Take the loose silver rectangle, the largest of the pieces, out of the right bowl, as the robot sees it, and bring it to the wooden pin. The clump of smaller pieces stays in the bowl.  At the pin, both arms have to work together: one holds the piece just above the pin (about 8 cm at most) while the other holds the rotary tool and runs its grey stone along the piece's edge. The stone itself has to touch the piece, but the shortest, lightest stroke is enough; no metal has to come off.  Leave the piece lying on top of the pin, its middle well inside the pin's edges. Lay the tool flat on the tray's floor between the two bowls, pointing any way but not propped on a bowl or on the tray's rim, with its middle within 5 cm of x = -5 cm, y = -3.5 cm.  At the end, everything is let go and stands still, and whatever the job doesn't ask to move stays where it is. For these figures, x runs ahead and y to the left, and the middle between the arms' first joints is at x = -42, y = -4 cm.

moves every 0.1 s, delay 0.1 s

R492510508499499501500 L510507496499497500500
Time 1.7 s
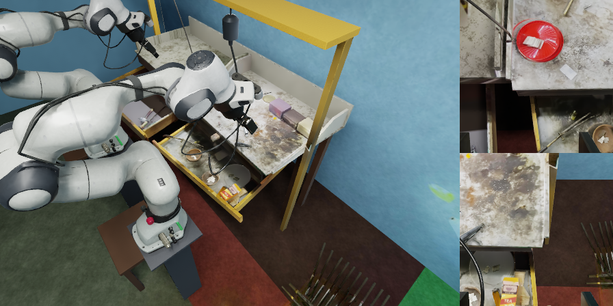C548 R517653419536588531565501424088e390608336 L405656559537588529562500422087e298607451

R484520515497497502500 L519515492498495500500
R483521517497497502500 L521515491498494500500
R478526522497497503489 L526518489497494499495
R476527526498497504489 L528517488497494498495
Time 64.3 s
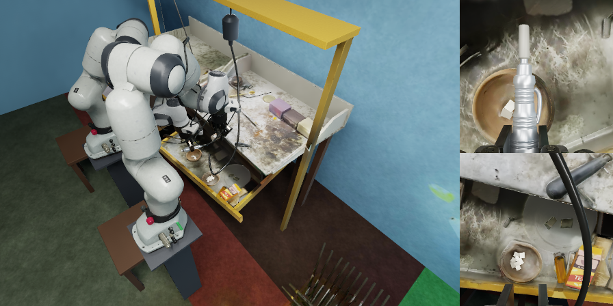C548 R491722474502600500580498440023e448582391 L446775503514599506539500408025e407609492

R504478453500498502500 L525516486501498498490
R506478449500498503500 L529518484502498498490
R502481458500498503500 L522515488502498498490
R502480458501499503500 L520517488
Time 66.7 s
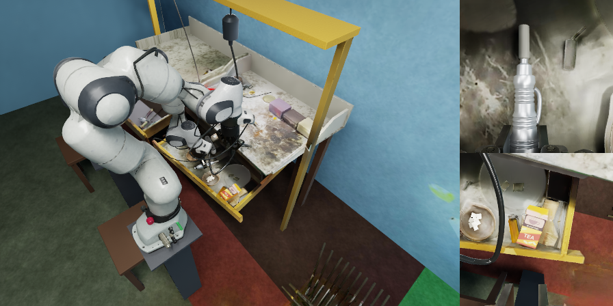C548 R502707438500600501581500441023e427581366 L463800493516598507541499409025e421634483

R502502502 L502500503
R502502502 L502499503
R501502503 L501499503
R501502503 L500499503
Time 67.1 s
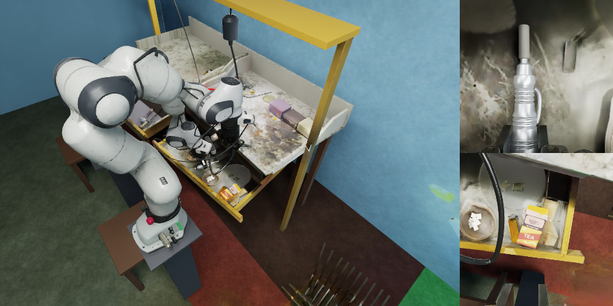C548 R503707438500600501581500441023e427581366 L464801493517598507542499409025e421635482

R501502503 L500499503
R501502503 L499499503
R501502503 L499499502
R501502503
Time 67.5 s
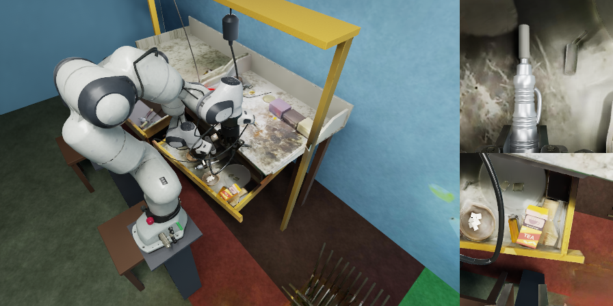C548 R502708438500600501581500441023e427581366 L464801493518598508542500409025e421636481

R502501503
R502500503
R503499503
R502499502
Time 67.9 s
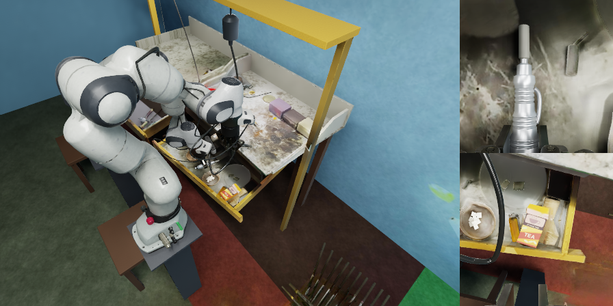C548 R502708438500600500581500441023e428580367 L464800494518598508542500409025e421636481

hold
hold
hold
hold
L499500500500500501521
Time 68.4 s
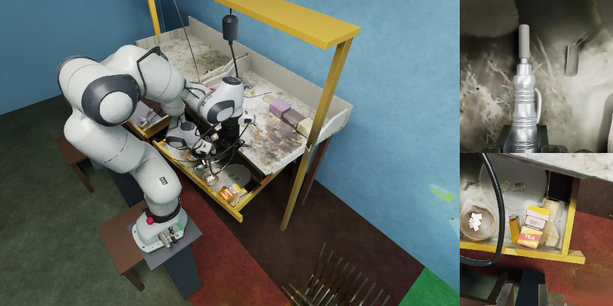C548 R503708439500600500581500441023e428580367 L464800494518598508542500409025e421636481

L499500500500500501521
L499500500500500501521
L499500500500500501513
hold
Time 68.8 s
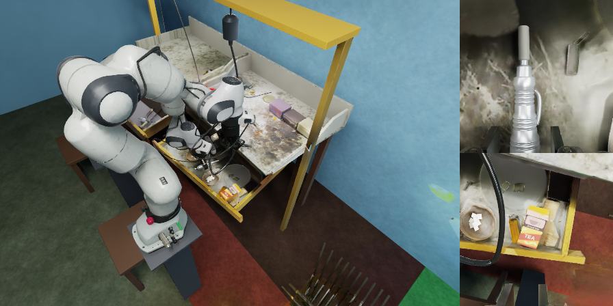C548 R503708439500600500581500441023e428580367 L464801494518598508542500409045e421636481

hold
hold
hold
hold
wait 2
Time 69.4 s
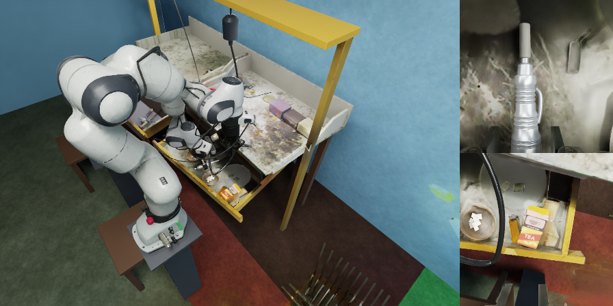C548 R503708439500600500581500441023e428580367 L463801494517598508542500409045e421635481

L500484499
L499470498
L496451498
L492436498
L486424501500501501500
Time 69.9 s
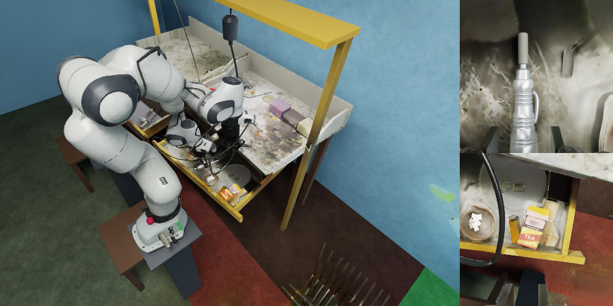C548 R503708439500600500581500441023e428580367 L464795493518598508543500409045e419630481

L482418503499501502500
L479415504499501503500
L478415506499502503500
L479415506499502502500
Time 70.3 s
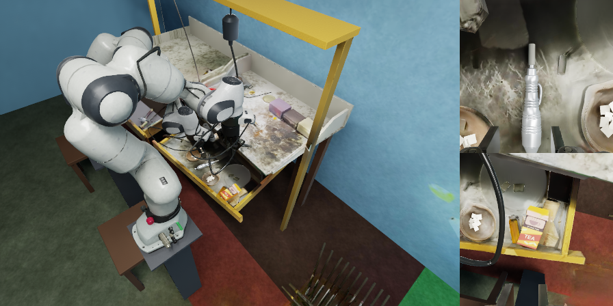C548 R503708439500600500581500441023e428580367 L462774494516598507544500410045e407611483

L480416505499502502500
L481420504499503502500
L483422503499503501500
L488445501499504500500
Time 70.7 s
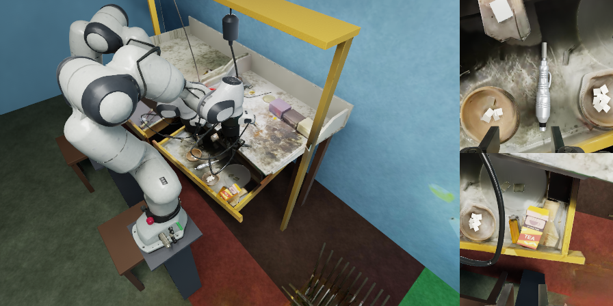C548 R503708439500600500581500441023e428580367 L457751496512599507545500411045e389593485

L493466501500503499500
L496485501
L500496502502502499500
L503500502
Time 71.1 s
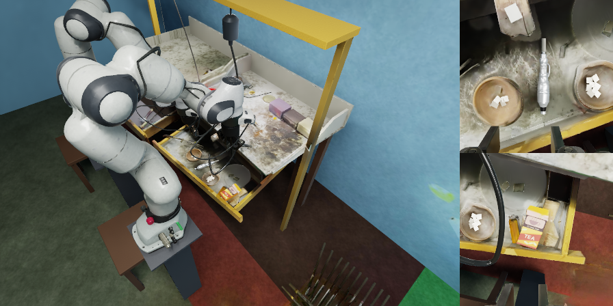C548 R503708439500600500581500441023e428580367 L454740496512599505544499410045e375585488

L505499502
L506499502
L506499502
L506499502
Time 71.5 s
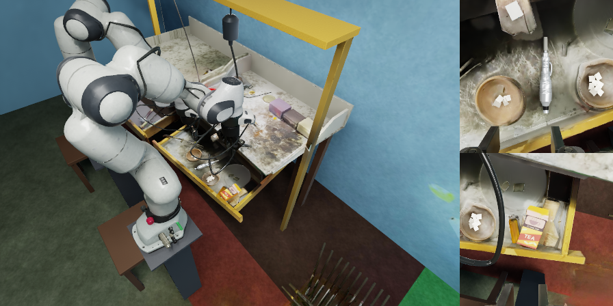C548 R503708439500600500581500441023e428580367 L454740496511599506543500410045e375585488

L506499501
L505500501
L504500500
L503501500
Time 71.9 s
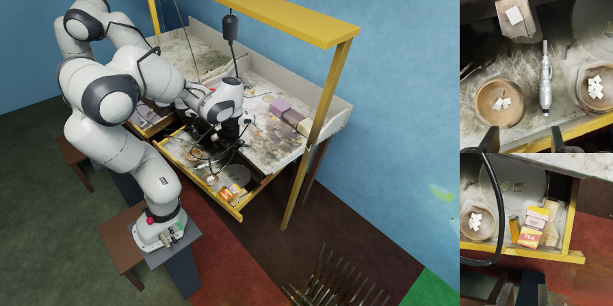C548 R503708439500600500581500441023e428580367 L454740496513599506542500409045e375585488

L502501500
hold
L500502500
L500502500
hold
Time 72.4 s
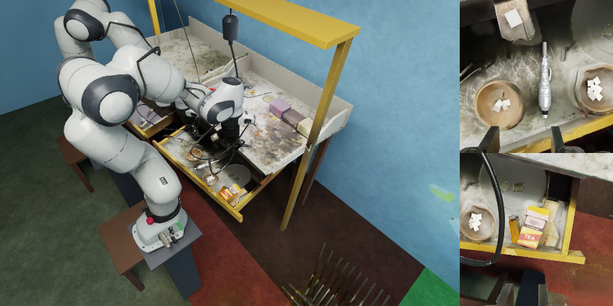C548 R503708439500600500581500441023e428580367 L455740496513599506542500409045e375586488

hold
hold
hold
hold
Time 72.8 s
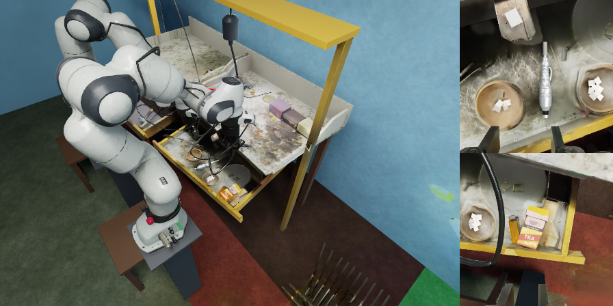C548 R503708439500600500581500441023e428580367 L455740496513599506542500409045e376586488

hold
hold
hold
hold
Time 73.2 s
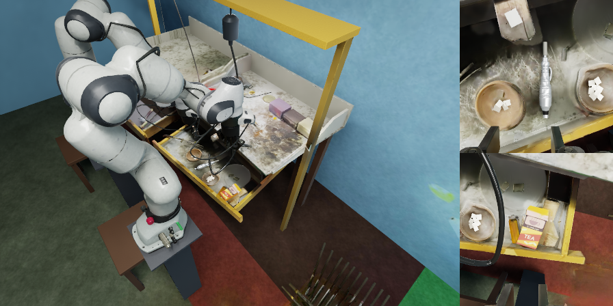C548 R503708438500600500581500441023e428580367 L455740496513599506542500409045e376586488

hold
hold
hold
hold
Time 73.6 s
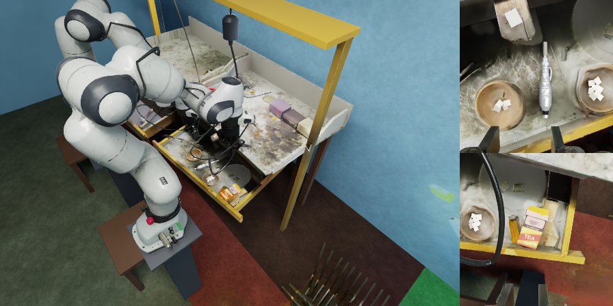C548 R503708438500600500581500441023e428580367 L455740496513599506542500409045e376586488

hold
hold
hold
hold
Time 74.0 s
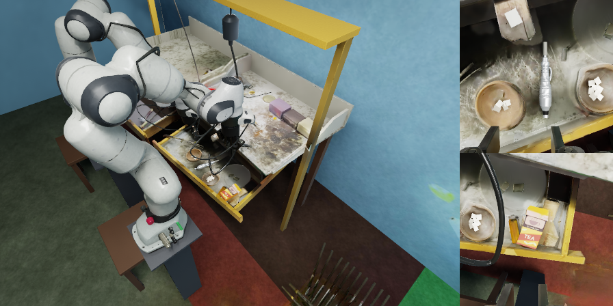C548 R503708438500600500581500441023e428580367 L455740496513599506542500409045e376586488

done
